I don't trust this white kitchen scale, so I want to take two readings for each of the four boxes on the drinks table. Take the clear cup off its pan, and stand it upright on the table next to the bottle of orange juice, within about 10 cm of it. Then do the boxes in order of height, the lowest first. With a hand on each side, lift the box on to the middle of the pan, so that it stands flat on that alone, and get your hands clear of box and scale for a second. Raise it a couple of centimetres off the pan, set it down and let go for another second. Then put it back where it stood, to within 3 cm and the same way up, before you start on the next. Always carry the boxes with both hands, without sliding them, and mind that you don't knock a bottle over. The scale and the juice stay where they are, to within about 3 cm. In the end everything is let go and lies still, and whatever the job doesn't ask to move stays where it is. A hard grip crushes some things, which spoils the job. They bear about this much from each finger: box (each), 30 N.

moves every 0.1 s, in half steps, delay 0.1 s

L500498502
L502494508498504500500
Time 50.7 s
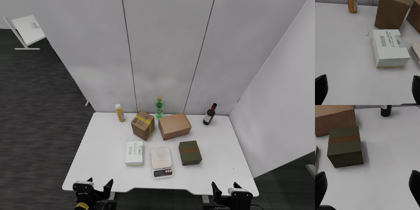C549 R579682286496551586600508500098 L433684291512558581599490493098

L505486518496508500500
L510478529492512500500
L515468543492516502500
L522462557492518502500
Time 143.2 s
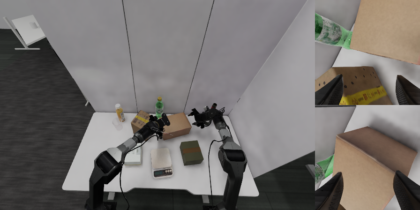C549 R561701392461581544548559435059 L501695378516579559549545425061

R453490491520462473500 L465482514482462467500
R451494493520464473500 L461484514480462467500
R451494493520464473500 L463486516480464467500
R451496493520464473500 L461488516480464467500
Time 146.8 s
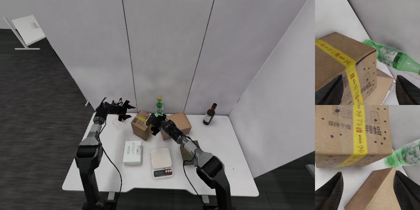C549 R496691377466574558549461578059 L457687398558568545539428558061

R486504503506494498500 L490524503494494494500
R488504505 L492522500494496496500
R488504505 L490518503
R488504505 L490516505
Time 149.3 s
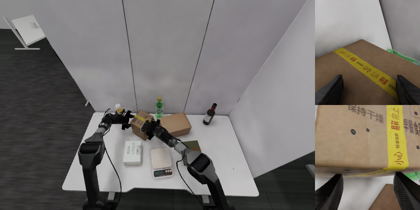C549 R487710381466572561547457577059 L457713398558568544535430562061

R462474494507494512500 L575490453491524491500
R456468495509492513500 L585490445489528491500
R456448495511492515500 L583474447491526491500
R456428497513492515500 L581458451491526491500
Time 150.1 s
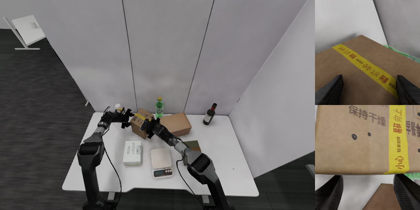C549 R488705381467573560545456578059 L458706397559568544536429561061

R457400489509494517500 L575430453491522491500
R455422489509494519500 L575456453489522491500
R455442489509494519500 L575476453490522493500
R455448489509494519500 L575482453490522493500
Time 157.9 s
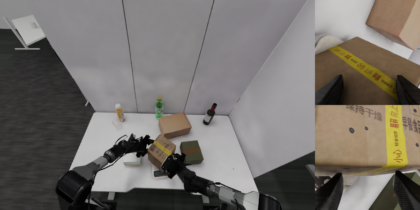C549 R520702322474573564557458571059 L492702342565567536543429555061

R474490504502494506500 L528510472492512498500
R468486504502494508500 L534510462490516497500
R464484502503492510500 L539510451488518495500
R458480503505490512500 L545510443486522495500
R458462505505490512500 L543496445486520495500
R456444505505490514500 L541484449488520495500
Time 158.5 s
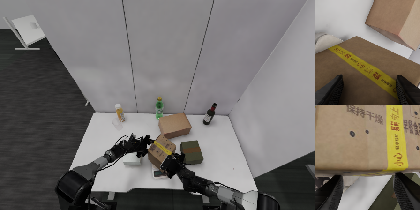C549 R520702322475573564557458571059 L493702342565567536544428555061

R458428505507490514500 L537470450488518495500
R456414507507490518500 L533458454488516497500
R456422507509490517500 L533468454488516497500
R454438505509490517500 L533484454488516497500
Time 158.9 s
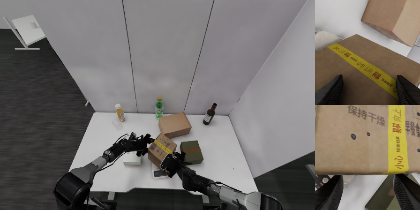C549 R520698322476574563556457571059 L493697342565567535544429554061

R454452505507490518500 L533498454488516497500
R454456505507490520500 L533504454488514497500
R454456505507490520500 L533504454488514497500
R454456507509490519500 L533502456488514497500
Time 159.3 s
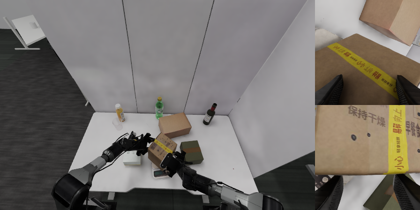C549 R520697322476574563555457571059 L494696342565567535544429554061

R454456507509490519500 L531502456490514497500
R454456507509490519500 L531502456490514497500
R454474507509484519500 L531524452490508497500
R454492505509476519500 L529546446490502495500
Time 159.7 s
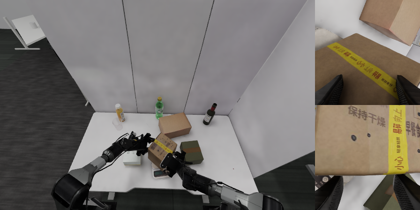C549 R521697321477574563555457572059 L494696341565567535544429555061

R450500503507476520500 L529550446488504495500
R448496503507480522500 L531544450488508495500
R448494503507486520500 L533532454490512495500
R450498503505488520500 L535530456488516497500
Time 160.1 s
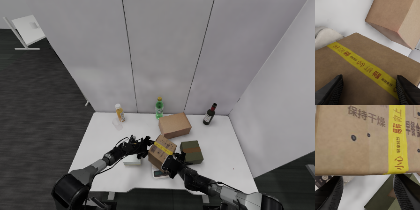C549 R521702322474574562551457574059 L493701340564566538541428557061

R460494502503492516500 L524526468490510499500
R472498502501494510500 L515524479492506500500
R484498497498496506500 L503518490494502502500
R492500497498498504500 L494514500494498502500
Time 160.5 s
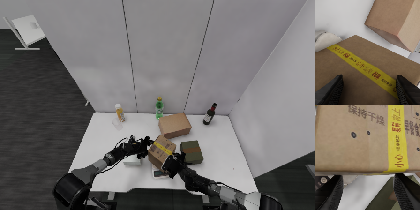C549 R521702322472572563552456573059 L493702341564566540540427556061

R494500496 L492514502494496502500
R503500490 L486514505
R509500485 L483512509
R513500483 L481512511
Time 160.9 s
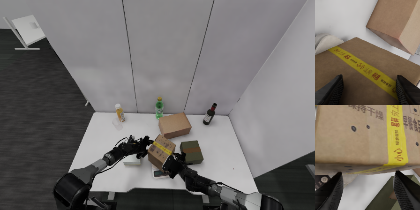C549 R522702321472572563552457573059 L491702342563567540539428557061

R511502485 L483510511
R509502485 L485510511
R507502486 L487510511
R507502488 L487508513
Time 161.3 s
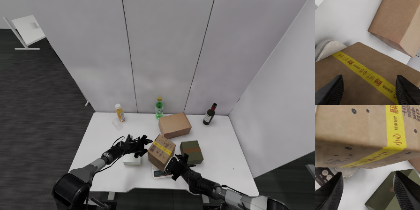C549 R525702319471572563552457574059 L488703343563567540540429558061

R507502488 L489508513
R501502490 L495508510
R498500492 L498508506
R496500494 L500506504
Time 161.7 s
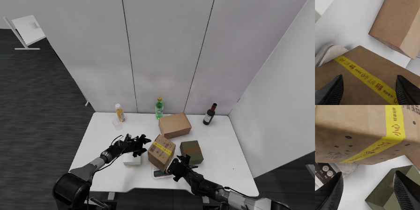C549 R526702318471572563553457573059 L486703344562567540540429557061

R496502496 L502506504
R496502496 L502506504
R494502496 L502506504
R494500496 L502506504
R496500498 L500504502
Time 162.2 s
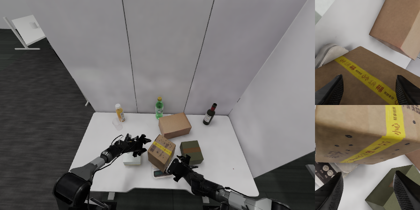C549 R527702318471572563553457574059 L486704344562568539540429558061

hold
hold
hold
hold
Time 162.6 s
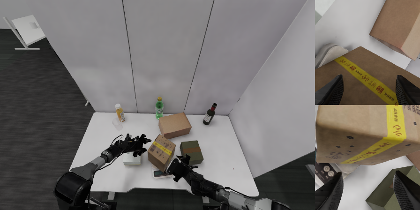C549 R526702318470572562552458574059 L486704345562568539540429558061

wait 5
R477502519 L523500491
R456502539 L547500479
R454498537 L547500479
R466492528 L533500484
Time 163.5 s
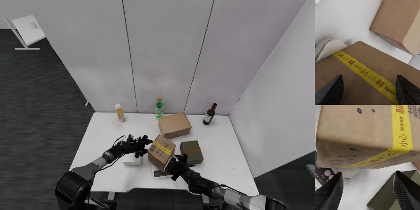C549 R522703320470573561551458575059 L490704342563567538540429558061

R477490517502498504500 L519500487500502500500
R481488513502498506500 L519502481498506500500
R475484510504494508500 L524502468494510498500
R468478508505494510500 L532502460492514497500
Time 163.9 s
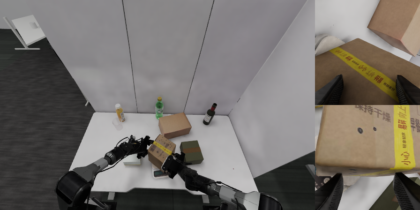C549 R520703322470573561551458575059 L492704342562567540540429558061

R462476508505492512500 L537500452490518497500
R456472507505490514500 L543500443490522495500
R456452509507490514500 L541490447490520495500
R454432509507490516500 L537478452490518495500
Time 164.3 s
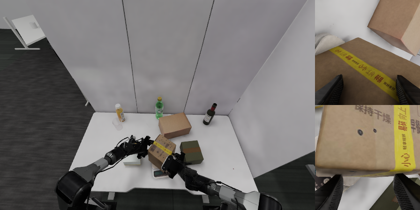C549 R520703322470573561551458575059 L493704342562568540540429558061

R459406513509492515500 L533454454490516497500
R459384513511492517500 L529432456492514497500
R459398511511490519500 L529444454492514497500
R458422509509490519500 L531470452492514497500
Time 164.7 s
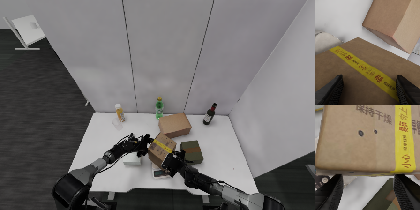C549 R520697322471574561550458575059 L493697342562567540540429558061

R456442509509492519500 L531490452490514497500
R456448509509492519500 L531494454492514497500
R456448509511492519500 L531494454492516497500
R456448509511492519500 L531494454492516497500
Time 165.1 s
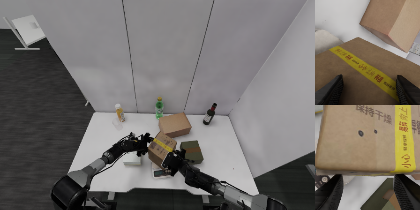C549 R520695322471574560550458576059 L493695342562568540540429559061

R454448509511492519500 L529494454492516497500
R454448509511492519500 L529494454492514497500
R438434528511492519500 L512482471492514497500
R419420545511492521500 L495470488492514497500
R403414556513492521500 L480464499492518497500
R395418559511494521500 L476464501492520497500
R394424561511494521500 L476470501492522497500
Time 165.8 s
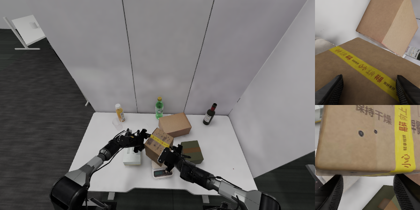C549 R514690328471574561550457575059 L487691347562567540539429559061

R398432560509496519500 L480478503490522495500
R400436564509496519500 L484486507490522495500
R402438568511494519500 L489488511490520495500
R406438574511492519500 L495490514490518493500
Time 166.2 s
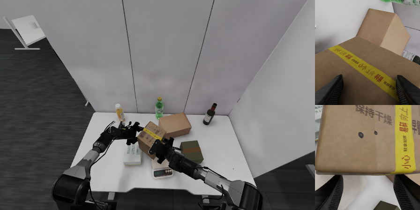C549 R504687336472574561551457575059 L477687356562567540541429557061

R411438578513490521500 L499490516488518493500
R417440579513488521500 L505492518488516493500
R421442581515488521500 L511492519490514493500
R427444583515486519500 L515496523490512493500
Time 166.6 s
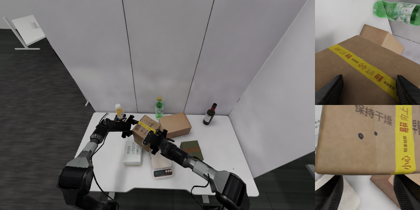C549 R496686348471574561550457576059 L469685367562567541540428557061

R429446585515484519500 L520500525490510493500
R433450584515484519500 L526504526488508493500
R437452584515484521500 L532508526488508493500
R439460580515484521500 L536516526488508493500
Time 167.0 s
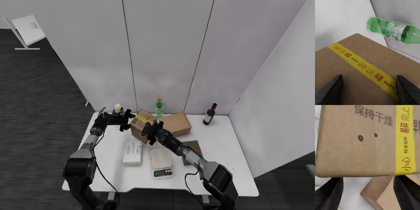C549 R492686361469574559546457578059 L463685379560566544537428558061

R439466578515484519500 L540522526488508493500
R440476570515488521500 L546536523488512493500
R442486564515490521500 L549548519488514493500
R441498548515494521500 L555564507488516493500
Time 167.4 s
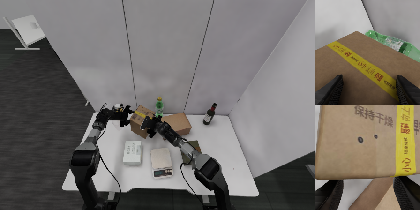C549 R490691374466575557542458580059 L461689389559567546535428560061

R440502540517494523500 L556572499490518493500
R440504528519496523500 L559576488492520493500
R441504520522496525500 L561578480491520491500
R441490512522496525500 L562564472491520491500
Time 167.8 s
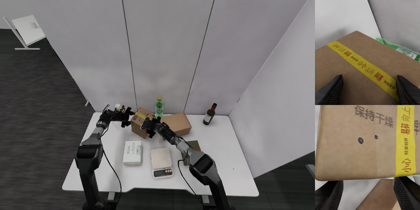C549 R489703379467576556543459580059 L460701394559568544536429561061

R440478508522494525500 L562552466489518491500
R442468506519492523500 L562538462490518493500
R442464506519492523500 L562532460490516493500
R442468504517492521500 L562530458488516493500
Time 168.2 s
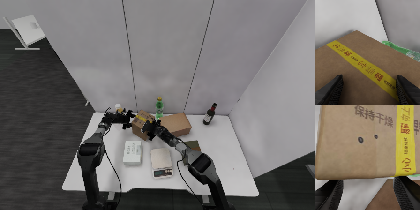C549 R489711379467575558544458580059 L460709395560567543536429560061

R446478503515492519500 L563532456488518493500
R460482502511494513500 L544528467490512495500
R474486504507498510500 L527522480492506497500
R490490501502500506500 L509516489494502498500
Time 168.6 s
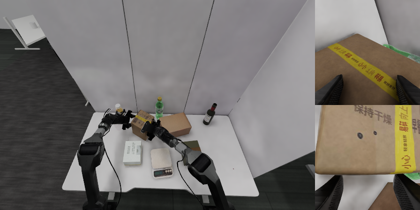C549 R488712380465573559544457579059 L459710396559567545535428560061

R504494500500502502500 L490510503496496502500
R512486495500504502500 L485500509498500502500
R519476491 L479488515
R523452491 L481460513
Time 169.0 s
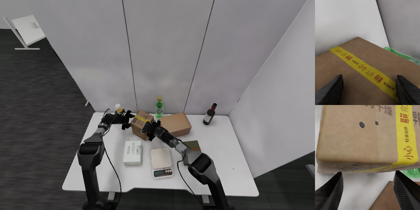C549 R489712379466574558545458579059 L457711397559567545535429561061

R523434491 L486434507
R518426493 L490422503
R514428497 L496414498
R512430499 L498406496
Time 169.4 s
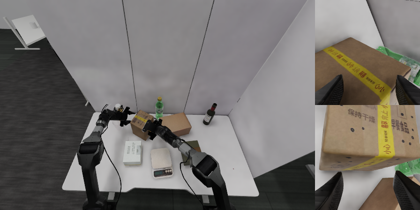C549 R491703377464572559545458578059 L456703399560568543536429561061

R510426501 L498404494
R519402483 L481392481
R528382466 L462380468
R524408470 L466410472
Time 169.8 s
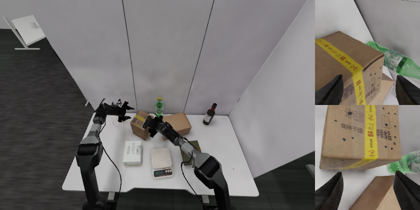C549 R492691375465573559545458579059 L455689398560568543536429561061

R515444483 L479446481
R506480496 L490476493
R502496498 L498488496
R502496498 L498488498
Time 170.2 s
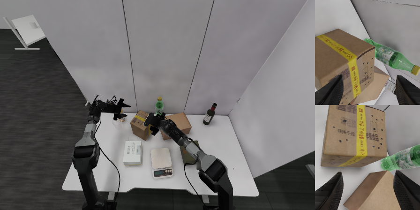C549 R495682373465572560546457578059 L451681396560568543536429561061

R502496500 L498488498
R502496500 L498488498
R500494500 L500490498
R500496500 L500494500
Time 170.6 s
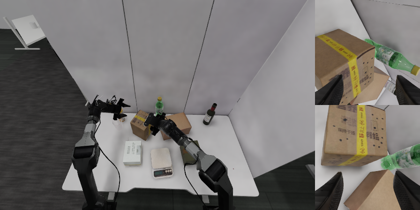C549 R495682373465572560546458578059 L450680396559568544536430561061

hold
hold
hold
hold
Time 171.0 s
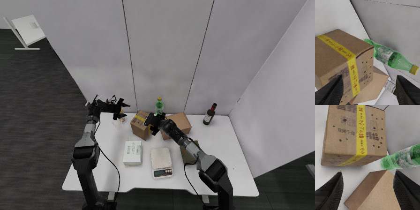C549 R495682373465572560546458578059 L450680395559568544536429561061

hold
hold
hold
hold
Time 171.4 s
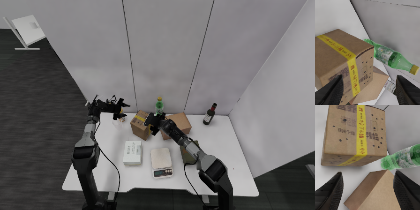C549 R495682373465572560546458578059 L450680395559568544536429561061

hold
hold
hold
hold
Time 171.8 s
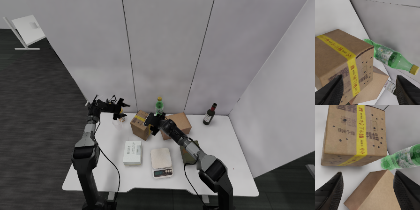C549 R495682373465572560546458578059 L450680395559568544536429561061

hold
hold
hold
hold
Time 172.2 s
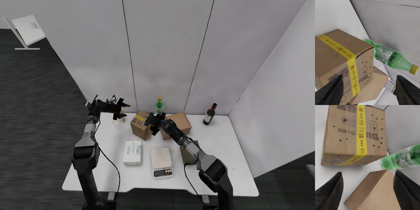C549 R495682373465572560546458578059 L450680395559568544536429561061

done
